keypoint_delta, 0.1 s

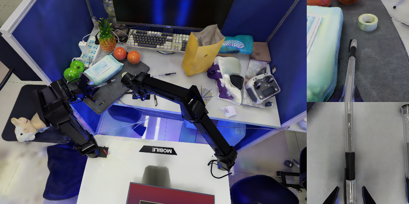R -51 872 505, 2 94 34, 100 -2 -1, 23. L -293 824 530, 62 45 64, 72 -1 -70, 9. Camera 894, 1 88 47, 100 -1 0

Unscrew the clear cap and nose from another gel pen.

R499509501503502497494502497 L497528494488511504499511492
